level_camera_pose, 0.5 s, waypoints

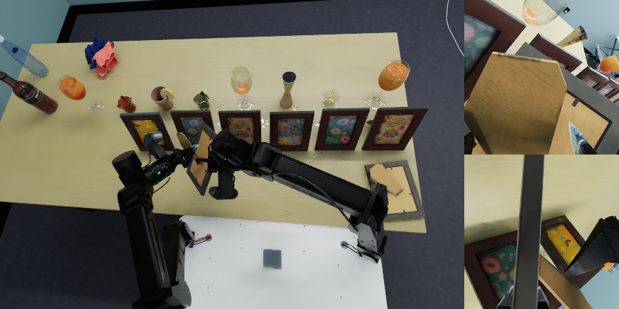R -164 740 239, -67 72 18, -74 -66 -12, 13. L -230 729 280, 61 41 68, 66 -73 -15, 68. Camera 943, -12 93 33, 99 13 0
R459685310433572518426434488013 L442682320561541568566427485068

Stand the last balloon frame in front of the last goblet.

R462678318430565531432427500000 L433676315558536574557418495068
